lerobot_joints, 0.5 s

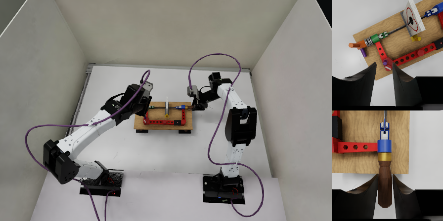R joints 7 121 97 -63 -48 -83, 393 -151 97, -5 74 -67, 100 5 -3, 26. L joints -36 80 71 -36 -10 -8, 319 106 203, 65 -28 -71, -40 -92 -1, 30. Camera -108 -23 984, 47 2 -88, 5 -100 0
{"right_j1.pos": 7.4, "right_j2.pos": 120.5, "right_j3.pos": 96.8, "right_j4.pos": -63.2, "right_j5.pos": -47.8, "right_j6.pos": -83.0, "right_grip.pos": 30, "left_j1.pos": -36.4, "left_j2.pos": 80.0, "left_j3.pos": 70.9, "left_j4.pos": -35.9, "left_j5.pos": -9.6, "left_j6.pos": -7.7, "left_grip.pos": 35}

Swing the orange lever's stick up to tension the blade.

{"right_j1.pos": 3.6, "right_j2.pos": 120.7, "right_j3.pos": 98.7, "right_j4.pos": -68.2, "right_j5.pos": -44.7, "right_j6.pos": -89.3, "right_grip.pos": 16, "left_j1.pos": -36.4, "left_j2.pos": 80.0, "left_j3.pos": 70.9, "left_j4.pos": -35.9, "left_j5.pos": -9.6, "left_j6.pos": -7.7, "left_grip.pos": 35}
